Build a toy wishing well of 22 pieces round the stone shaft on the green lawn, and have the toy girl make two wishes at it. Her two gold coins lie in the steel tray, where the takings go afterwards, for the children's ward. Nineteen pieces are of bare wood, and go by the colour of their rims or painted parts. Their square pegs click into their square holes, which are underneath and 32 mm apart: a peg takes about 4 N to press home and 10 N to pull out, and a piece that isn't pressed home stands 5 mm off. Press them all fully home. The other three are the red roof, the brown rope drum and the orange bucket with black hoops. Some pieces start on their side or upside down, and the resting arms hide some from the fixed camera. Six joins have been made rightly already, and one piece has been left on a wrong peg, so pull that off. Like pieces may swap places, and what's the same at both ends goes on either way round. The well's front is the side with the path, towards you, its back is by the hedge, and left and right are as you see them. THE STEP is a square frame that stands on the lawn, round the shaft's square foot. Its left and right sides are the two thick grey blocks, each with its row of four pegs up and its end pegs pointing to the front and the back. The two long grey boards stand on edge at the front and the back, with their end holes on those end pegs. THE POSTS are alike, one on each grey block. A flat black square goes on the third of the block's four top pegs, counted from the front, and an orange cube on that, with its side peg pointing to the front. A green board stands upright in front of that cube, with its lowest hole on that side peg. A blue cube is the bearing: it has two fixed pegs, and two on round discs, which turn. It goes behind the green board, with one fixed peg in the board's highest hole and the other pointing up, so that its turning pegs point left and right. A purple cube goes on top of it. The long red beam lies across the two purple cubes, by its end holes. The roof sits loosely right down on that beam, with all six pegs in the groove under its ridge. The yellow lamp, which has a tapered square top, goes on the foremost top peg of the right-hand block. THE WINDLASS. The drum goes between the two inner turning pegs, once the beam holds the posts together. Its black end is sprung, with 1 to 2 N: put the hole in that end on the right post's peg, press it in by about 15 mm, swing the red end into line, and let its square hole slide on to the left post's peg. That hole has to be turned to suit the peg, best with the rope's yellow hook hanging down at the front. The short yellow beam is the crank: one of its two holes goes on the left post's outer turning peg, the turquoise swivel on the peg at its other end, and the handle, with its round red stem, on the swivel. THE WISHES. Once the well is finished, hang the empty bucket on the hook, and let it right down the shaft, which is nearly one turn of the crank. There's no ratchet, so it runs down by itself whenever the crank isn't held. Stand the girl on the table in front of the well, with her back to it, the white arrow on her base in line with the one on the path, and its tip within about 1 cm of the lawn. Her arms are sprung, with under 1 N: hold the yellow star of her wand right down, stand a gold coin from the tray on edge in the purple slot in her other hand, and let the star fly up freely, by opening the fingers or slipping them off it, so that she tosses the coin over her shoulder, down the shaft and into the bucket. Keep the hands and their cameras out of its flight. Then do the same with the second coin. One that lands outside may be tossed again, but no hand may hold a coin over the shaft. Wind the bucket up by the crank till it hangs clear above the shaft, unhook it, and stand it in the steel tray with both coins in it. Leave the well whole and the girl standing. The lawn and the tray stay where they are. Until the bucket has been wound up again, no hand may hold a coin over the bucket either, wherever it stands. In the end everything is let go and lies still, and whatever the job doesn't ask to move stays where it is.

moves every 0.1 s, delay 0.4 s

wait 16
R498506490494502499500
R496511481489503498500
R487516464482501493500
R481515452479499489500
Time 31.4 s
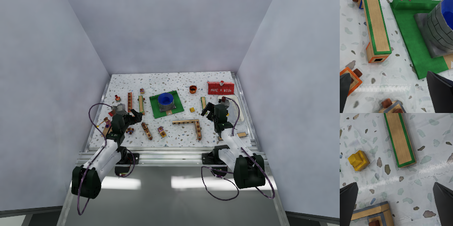C559 R561714375501552586590537476086 L436709373520532593592461494086

R479503444482494483500
R484496440485491478500
R490489446493489477471
R494484455499487478471
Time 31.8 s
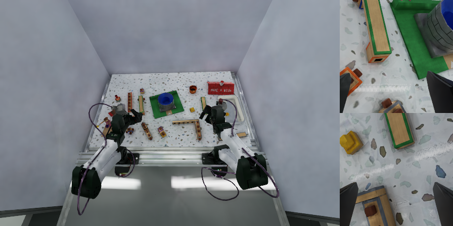C559 R557719368500562579592531475086 L436709373520532593592461494086

R497491471503488482480
R497498484506489487500
R503507496505495491500
R507513501503500494500
